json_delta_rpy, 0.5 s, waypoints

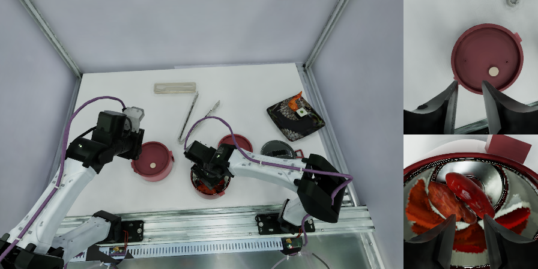R 156 -52 60, 18 17 -97, 68 -73 0, 39. L 250 211 169, 55 -20 -81, -36 -93 -1, 34. Camera -86 -7 876, 47 -2 -88, -5 -100 -1

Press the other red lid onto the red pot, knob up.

{"right": {"position": {"x": -9.7, "y": -16.4, "z": 44.6}, "rotation": {"roll": -3.7, "pitch": 2.3, "yaw": 0.5}, "grip": 0.44}, "left": {"position": {"x": 0.0, "y": -0.1, "z": 0.1}, "rotation": {"roll": 0.1, "pitch": 0.0, "yaw": 0.1}, "grip": 0.38}}
